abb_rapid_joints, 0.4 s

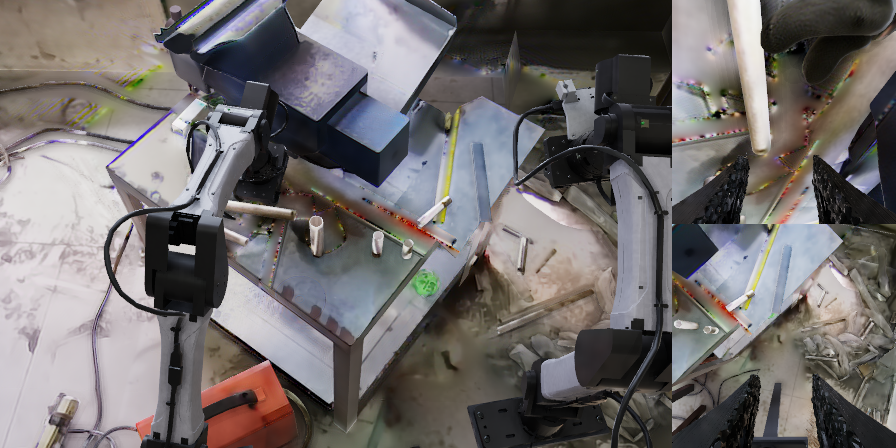R joints -14 77 99 -85 -6 -12, 272 -329 303, 46 0 -89, -2 -100 -1, 38. L joints -21 132 119 -63 6 -90, 463 82 78, 17 -18 -97, 91 -36 23, 45. Camera -249 88 1106, 51 -9 -85, -17 -98 0
T_ROB_R: MoveAbsJ [-14.0,77.3,99.0,-84.9,-5.9,-12.0], vmax, fine, tool0;
T_ROB_R: g_MoveTo 37.9;
T_ROB_L: MoveAbsJ [-21.5,131.7,118.7,-63.4,6.0,-90.2], vmax, fine, tool0;
T_ROB_L: g_MoveTo 44.9;

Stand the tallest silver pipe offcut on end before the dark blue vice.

T_ROB_R: g_MoveTo 38.2;
T_ROB_L: MoveAbsJ [-21.3,133.9,119.6,-65.4,8.2,-91.1], vmax, fine, tool0;
T_ROB_L: g_MoveTo 46.1;
